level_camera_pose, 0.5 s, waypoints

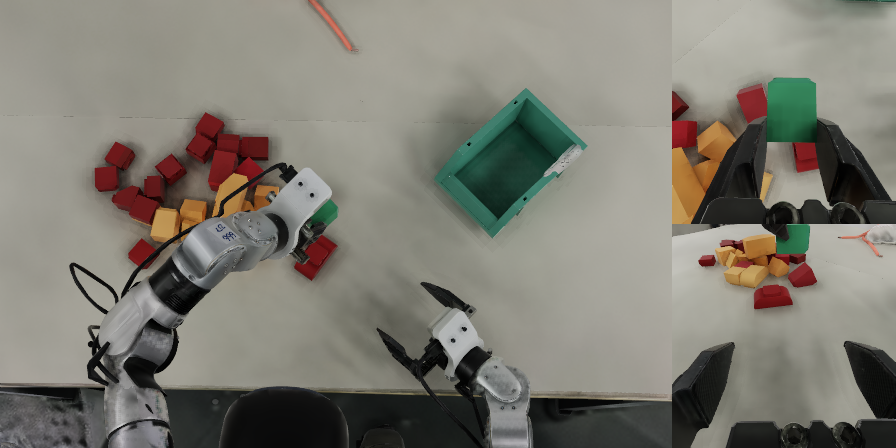R 93 1171 205, -69 30 66, 70 4 71, 82. L -30 1129 326, 45 80 40, 68 -2 -73, 31. Camera 1227, 0 96 27, 100 0 0
R523793301431530566570504571082 L493782332545580540568498427031

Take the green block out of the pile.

L508791327552580530550500413000
